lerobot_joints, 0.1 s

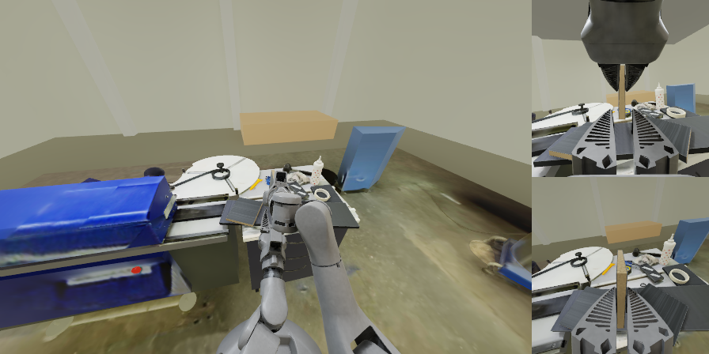R joints -47 9 -27 -129 37 -69 -60, 589 -1 229, 84 5 -55, 1 -100 -8, 21. L joints 77 -5 30 -98 23 -11 31, 520 5 170, 100 0 1, 0 -100 -8, 43. Base. Camera 55 23 682, 82 2 -57, 3 -100 1
{"right_j1.pos": -47.4, "right_j2.pos": 8.9, "right_j3.pos": -27.0, "right_j4.pos": -129.3, "right_j5.pos": 37.3, "right_j6.pos": -69.5, "right_j7.pos": -60.0, "right_grip.pos": 17, "left_j1.pos": 77.4, "left_j2.pos": -5.5, "left_j3.pos": 30.0, "left_j4.pos": -98.3, "left_j5.pos": 22.9, "left_j6.pos": -11.4, "left_j7.pos": 30.6, "left_grip.pos": 36, "forward.pos": 0.0, "left.pos": 0.0, "turn_left.pos": 0.0}

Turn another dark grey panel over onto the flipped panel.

{"right_j1.pos": -47.4, "right_j2.pos": 8.9, "right_j3.pos": -26.9, "right_j4.pos": -129.3, "right_j5.pos": 38.2, "right_j6.pos": -69.4, "right_j7.pos": -60.6, "right_grip.pos": 0, "left_j1.pos": 77.4, "left_j2.pos": -5.5, "left_j3.pos": 30.1, "left_j4.pos": -98.3, "left_j5.pos": 23.0, "left_j6.pos": -11.4, "left_j7.pos": 30.6, "left_grip.pos": 37, "forward.pos": -0.2, "left.pos": -0.3, "turn_left.pos": 0.0}
